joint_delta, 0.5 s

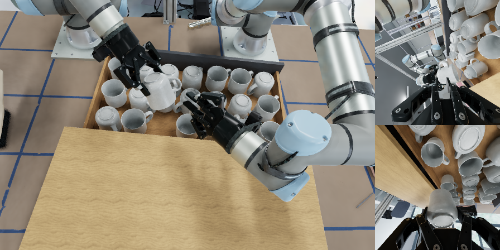R joints 98 -97 131 -163 -58 135, 452 -31 259, 44 59 -68, -86 49 -13, 76. L joints -91 -136 -52 -161 49 -74, 512 62 281, -75 -64 -13, 35 -23 -91, 27. Camera 878 14 795, -49 7 -87, 2 100 7

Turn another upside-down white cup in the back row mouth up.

R472515576267558598460 L492440549357481510499
